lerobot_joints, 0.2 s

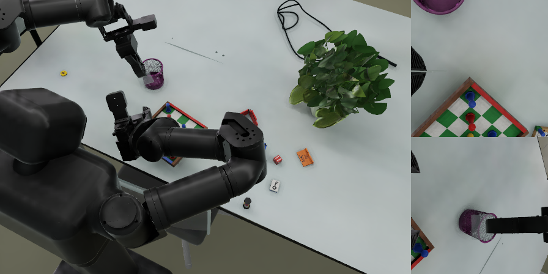R joints 81 -138 -66 -144 -104 10 -64, 364 22 202, 67 43 -60, 63 -76 16, 61. L joints -109 26 -111 -71 79 62 -45, 529 98 184, -8 -39 -92, -83 -48 27, 1. Camera -166 -492 1236, 46 23 -86, 44 -90 0
{"right_j1.pos": 80.9, "right_j2.pos": -137.8, "right_j3.pos": -66.0, "right_j4.pos": -144.2, "right_j5.pos": -104.2, "right_j6.pos": 10.1, "right_j7.pos": -64.3, "right_grip.pos": 65, "left_j1.pos": -109.1, "left_j2.pos": 25.8, "left_j3.pos": -110.5, "left_j4.pos": -71.5, "left_j5.pos": 78.6, "left_j6.pos": 61.9, "left_j7.pos": -45.1, "left_grip.pos": 1}

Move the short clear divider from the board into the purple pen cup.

{"right_j1.pos": 80.9, "right_j2.pos": -137.8, "right_j3.pos": -66.0, "right_j4.pos": -144.2, "right_j5.pos": -104.2, "right_j6.pos": 10.1, "right_j7.pos": -64.3, "right_grip.pos": 65, "left_j1.pos": -108.4, "left_j2.pos": 25.0, "left_j3.pos": -111.4, "left_j4.pos": -69.3, "left_j5.pos": 75.9, "left_j6.pos": 59.5, "left_j7.pos": -44.8, "left_grip.pos": 0}
